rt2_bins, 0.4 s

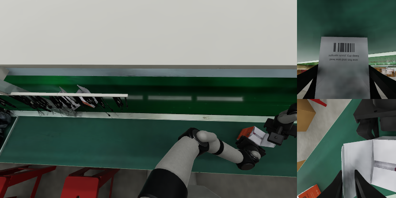R 253 -421 160, -54 -25 -80, 52 65 -55, 17. L 251 -366 49, 57 -47 -68, 64 77 0, 64. Camera 171 174 794, 41 6 -91, 4 -100 -4

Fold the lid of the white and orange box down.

0 121 120 126 100 151 127 209 128 128 128 128 128 128 85
